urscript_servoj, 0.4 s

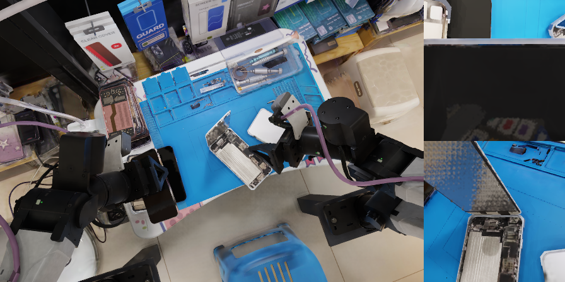R joints 28 61 21 -2 -22 10, 229 -121 117, 45 65 -62, 56 -74 -37, 89. L joints -24 77 50 -48 23 -29, 213 144 127, 5 -46 -89, 3 -89 46, 75. Camera 156 23 745, 15 -5 -99, -30 -95 0
servoj([0.4803, 1.0639, 0.3697, -0.0327, -0.3759, 0.1765]) # right
rq_move(1) # right
servoj([-0.4155, 1.3368, 0.8656, -0.8429, 0.4050, -0.5106]) # left
rq_move(40) # left

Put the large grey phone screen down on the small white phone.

servoj([0.4888, 1.0888, 0.4311, 0.0322, -0.5945, 0.5434]) # right
rq_move(0) # right
servoj([-0.3684, 1.1678, 0.7221, -0.5166, 0.7259, -0.7205]) # left
rq_move(81) # left
